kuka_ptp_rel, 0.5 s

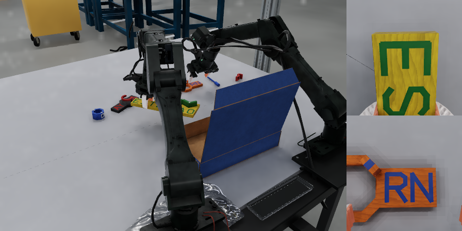R joints 9 145 126 -40 6 10, 606 -224 56, 50 -3 -86, -6 -100 0, 83. L joints -20 146 141 -80 -6 -57, 476 108 85, 12 8 -99, 56 -83 0, 40. Camera -404 589 625, 71 -48 -51, -56 -83 0

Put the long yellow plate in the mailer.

R: GRIP(83.6)
L: PTP_REL {A1 -1.72, A2 -8.05, A3 -14.76, A4 6.85, A5 1.82, A6 18.83}
L: GRIP(29.1)
